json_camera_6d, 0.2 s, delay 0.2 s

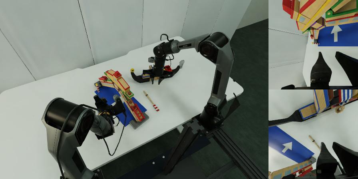R 128 -46 952, -2 66 75, 100 8 -4, 30. L -147 70 812, -17 -35 92, 41 83 39, 45. Camera 804, 0 -63 -78
{"right": {"position": [0.128, -0.046, 0.952], "rotation": [0.082, -0.749, 0.657, 0.996, 0.075, -0.038], "gripper": 0.030}, "left": {"position": [-0.147, 0.070, 0.812], "rotation": [0.898, -0.441, 0.000, 0.405, 0.826, 0.393], "gripper": 0.045}}

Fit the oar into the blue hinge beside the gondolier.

{"right": {"position": [0.092, 0.006, 0.932], "rotation": [-0.456, -0.707, 0.541, 0.890, -0.356, 0.286], "gripper": 0.030}, "left": {"position": [-0.147, 0.082, 0.817], "rotation": [0.906, -0.422, 0.021, 0.388, 0.851, 0.353], "gripper": 0.045}}
